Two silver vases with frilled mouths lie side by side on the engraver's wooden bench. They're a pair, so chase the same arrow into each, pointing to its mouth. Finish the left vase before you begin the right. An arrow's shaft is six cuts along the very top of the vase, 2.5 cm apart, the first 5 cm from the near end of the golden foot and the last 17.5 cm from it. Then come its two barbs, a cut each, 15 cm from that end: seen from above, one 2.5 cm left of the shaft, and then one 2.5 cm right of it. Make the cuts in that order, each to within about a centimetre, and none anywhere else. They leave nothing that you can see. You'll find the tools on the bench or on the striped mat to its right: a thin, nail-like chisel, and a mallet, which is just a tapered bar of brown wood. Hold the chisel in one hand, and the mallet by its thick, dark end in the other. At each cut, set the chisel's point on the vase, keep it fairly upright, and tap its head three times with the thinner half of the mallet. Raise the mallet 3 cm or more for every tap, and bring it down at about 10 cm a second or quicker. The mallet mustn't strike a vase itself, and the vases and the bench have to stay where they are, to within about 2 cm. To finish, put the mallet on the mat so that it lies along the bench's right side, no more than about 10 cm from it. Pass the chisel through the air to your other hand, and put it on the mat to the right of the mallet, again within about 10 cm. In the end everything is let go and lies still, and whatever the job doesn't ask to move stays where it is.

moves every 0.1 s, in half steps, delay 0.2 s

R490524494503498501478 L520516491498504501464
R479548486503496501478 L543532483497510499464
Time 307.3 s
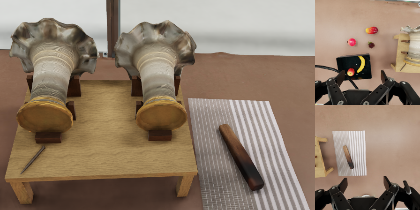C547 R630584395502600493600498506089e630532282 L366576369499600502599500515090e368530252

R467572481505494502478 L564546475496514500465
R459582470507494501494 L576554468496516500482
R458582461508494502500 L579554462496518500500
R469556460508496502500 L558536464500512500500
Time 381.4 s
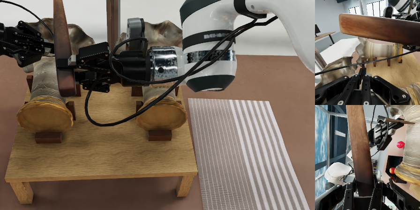C547 R465606366401499483498600505042e605548305 L455624403587537532528515405006e379541280

R489510506498500496490 L497506499
R489518506561502508490 L497504499
R489522504585502511490 L497504499
R489518506588502511490 L497504499
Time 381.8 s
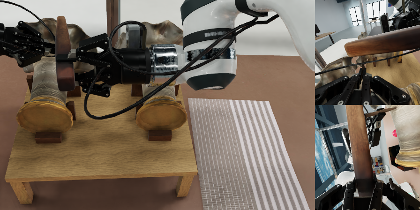C547 R465605366401499483500600492042e605548305 L455624403587537532528515405006e379541280

R488514507549502506490 L497504499
R489514508512500498490 L497504499
R489512508450500488490 L498504501
R489512508401500481490 L498504501
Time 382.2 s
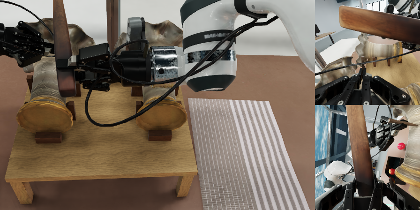C547 R465606366401499483495597524042e605548305 L455624403587537532528515405007e379541280

R489512508400500479490 L497504499
R489512508421500484490 L498504501
R489512508498502496490 L498504501
R489518508563502507490 L498504501
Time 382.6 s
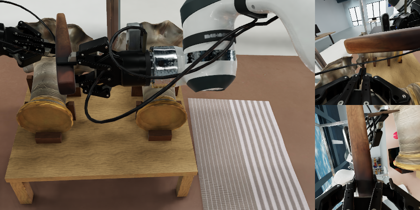C547 R465605366402499483501599484042e605548305 L455624403587537532528515405007e379541280

R489500506581502511490 L500466500
R488474507575502509490 L502426499
R512458500548502504490 L527412492499502498494
R536446494526500502490 L553404480497504495494
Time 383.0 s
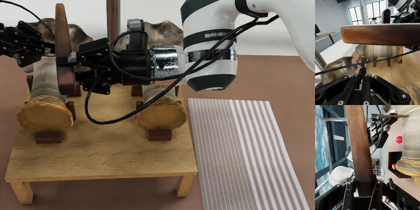C547 R465605366401499483496599514042e606547304 L455623404587537532528515405007e379540280

R536460494512500498490 L554422473497506495494
R556478486507500496490 L572444461496508493494
R573496479 L586460458495508491494
R586504474 L599466455493510488494
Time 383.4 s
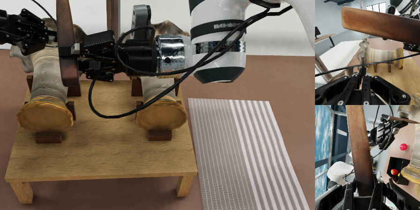C547 R469597365401499484495597524042e608544300 L460615404589535530527515405007e380540278

R568506479 L581468465494506489494
R571502480 L585472472493506488494
R572500477 L590474476492506486494
R580498475 L603474476493506483494
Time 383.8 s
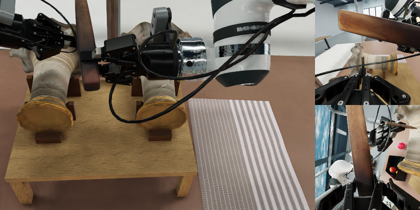C547 R480598363401500483496597525042e613539294 L471614398591532526523512403006e382540279

R564498479 L587474480495506487494
R568498479 L591476478495506487494
R572500477 L593476479497506486494
R581500474 L603476476496508484494
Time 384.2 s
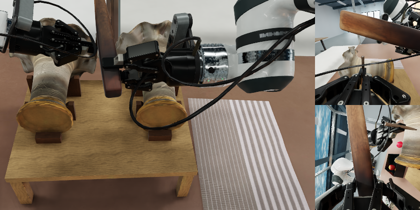C547 R490599360401500484496597524042e616536288 L482615395593528522521508402006e384542281

R564500479 L585476481498506488494
R567502477 L589478479500506487494
R571502475 L593478479500506487494
R577504474 L600480475499508485494
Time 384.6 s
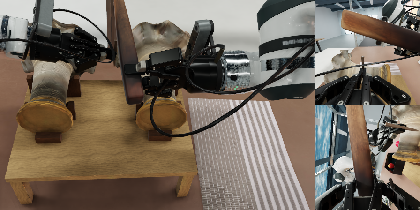C547 R500600357401500484496597524042e619534283 L493616392595524519518504402006e388545283

R584510475 L608486473500510484494
R582512476 L605490475500508484494
R573514476 L595492478500508484494
R553508480 L576486484500506488494
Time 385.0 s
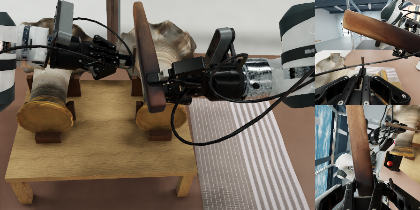C547 R512602354401500484496597524042e622532278 L505618389597519515515502401006e391548286

R539510483 L563486486500506488494
R529510486 L553482489501504490494
R526512488 L548482488503504489494
R523510492 L545480487503504489494
